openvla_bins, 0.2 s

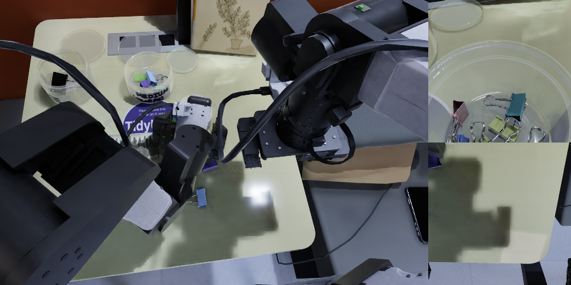R 100 22 462, -7 43 90, 99 -10 12, 93. L -42 -48 628, 10 -64 76, 98 18 2, 93. Camera 566, 7 -42 -90

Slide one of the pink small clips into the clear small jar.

128 128 128 128 128 128 254 128 128 127 125 128 127 255
